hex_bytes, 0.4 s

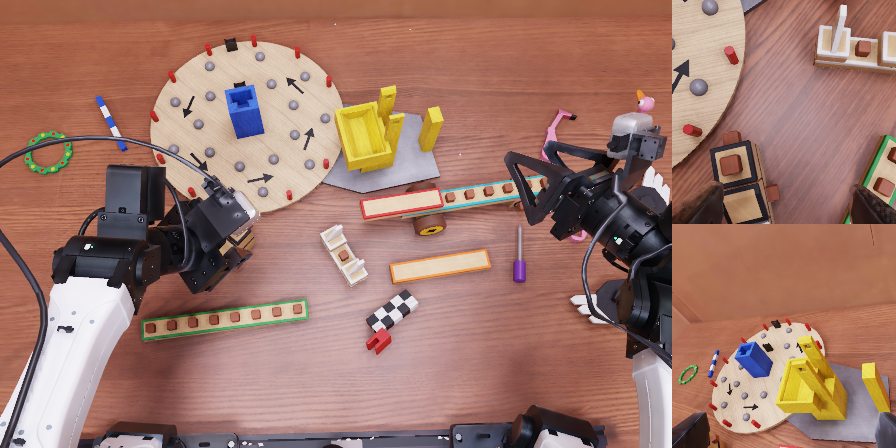R 233 577 278, -57 27 78, 79 45 42, 69. L -132 744 231, 47 81 35, 59 0 -81, 53. Camera 895, 1 95 33, 100 -1 0

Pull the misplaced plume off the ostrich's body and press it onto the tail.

8008008008008008003A966176872C8CE7A868B6AC
